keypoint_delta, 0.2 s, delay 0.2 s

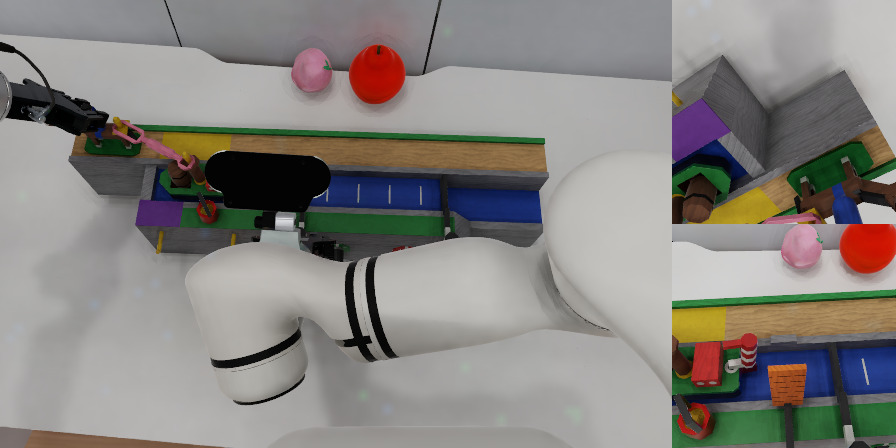R -44 633 237, 2 87 50, 100 0 -4, 28. L -294 589 383, 28 86 42, -83 0 55, 25. Camera 771, 0 93 38, 100 0 0

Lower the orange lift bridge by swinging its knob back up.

R515460492493503494502503497 L501470470497501497491501505
